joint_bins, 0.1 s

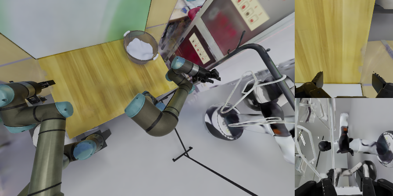R joints 22 -116 134 -193 -154 -85, 17 -638 515, -67 -74 -6, 2 6 -100, 44. L joints 75 -109 124 -134 -85 -12, 479 345 290, 49 -2 -87, 1 100 -2, 87. Camera 54 7 990, 10 -31 -95, -45 -86 23

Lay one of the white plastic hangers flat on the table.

122 133 124 121 125 124 127 129 128 128 129 127 129 255
